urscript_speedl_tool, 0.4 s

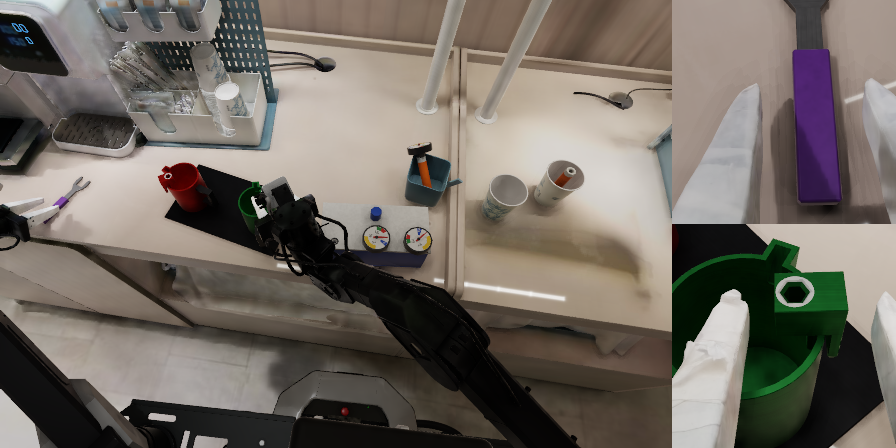R -131 663 401, -49 34 81, 86 0 52, 46. L -624 733 416, 40 54 74, 89 -2 -46, 40. Camera 762, 0 89 45, 100 0 0

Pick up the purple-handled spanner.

speedl(in_tool([0.000, 0.000, 0.000, 0.00, 0.00, 0.00]), a=5) # right
rq_move(135) # right
speedl(in_tool([-0.002, 0.001, 0.002, 0.00, 0.00, 0.00]), a=5) # left
rq_move(151) # left
